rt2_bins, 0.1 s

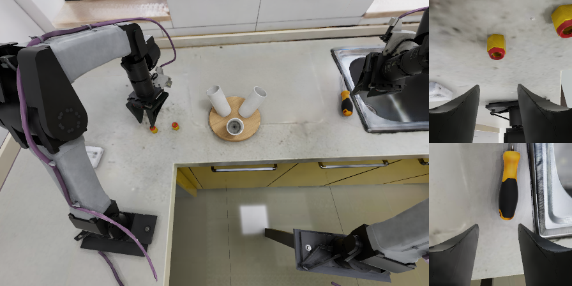R 455 -396 111, 48 -1 -88, -5 -100 -1, 45. L 323 288 74, -22 5 -97, -25 -97 1, 44. Camera 47 9 555, 40 8 -91, 10 -99 -5

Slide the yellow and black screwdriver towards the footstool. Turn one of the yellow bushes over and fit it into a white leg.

0 133 127 122 128 128 128 126 129 127 125 128 130 127 127
